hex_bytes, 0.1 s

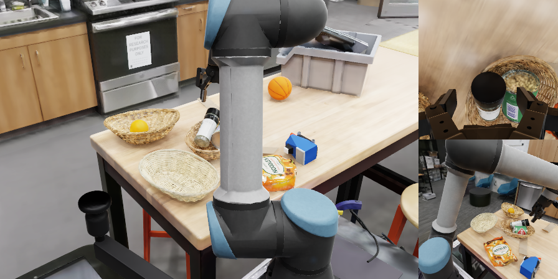R 18 587 1223, -13 94 -32, 92 -1 -38, 68. Camera 701, 0 51 86, 100 0 0

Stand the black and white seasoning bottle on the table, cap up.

80280184D800800800333
